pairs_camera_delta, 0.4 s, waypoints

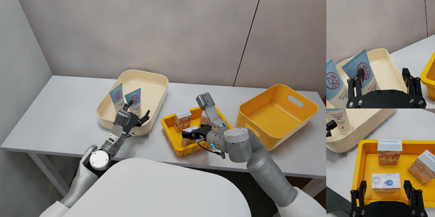R 114 80 816, -32 -6 95, 91 -29 29, 72. L -96 -2 874, 44 -70 55, 87 49 -7, 72. Camera 769, 0 -69 -72

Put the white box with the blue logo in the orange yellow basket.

R: position x=-4 y=+18 z=+40 rotation rx=-0.2 ry=+0.4 rz=-0.4
